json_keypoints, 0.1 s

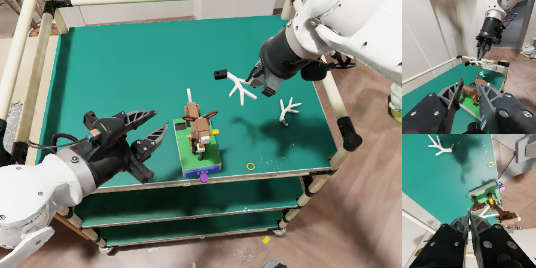R 596 -137 240, 27 38 -89, -91 40 -10, 5. L 487 57 274, 66 -68 -33, -75 -65 -15, 27. Camera 179 6 746, 51 -5 -86, -9 -100 1
{"right": {"points": [563.9, -182.2, 346.6, 607.6, -141.9, 241.6, 584.6, -131.7, 239.1]}, "left": {"points": [407.8, 138.4, 312.9, 469.4, 41.8, 270.3, 504.1, 72.0, 277.2]}}

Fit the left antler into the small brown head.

{"right": {"points": [554.4, -161.5, 365.4, 591.2, -118.7, 259.0, 572.3, -112.6, 256.8]}, "left": {"points": [410.3, 135.2, 312.8, 471.8, 36.7, 274.3, 506.7, 68.8, 277.3]}}
